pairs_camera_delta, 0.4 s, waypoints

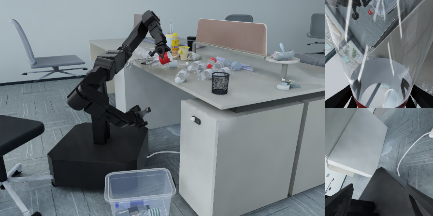R -118 49 1725, 37 -6 93, 46 88 -13, 82. L 19 -311 1810, 20 89 -40, 52 25 82, 62. Camera 1184, 0 -94 -34

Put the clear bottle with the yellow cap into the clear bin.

R: position x=-21 y=-149 z=-6 rotation rx=+24.4 ry=-0.3 rz=-11.8 grip=+1 | L: position x=-94 y=+72 z=-67 rotation rx=-13.7 ry=+15.2 rz=+2.2 grip=-12
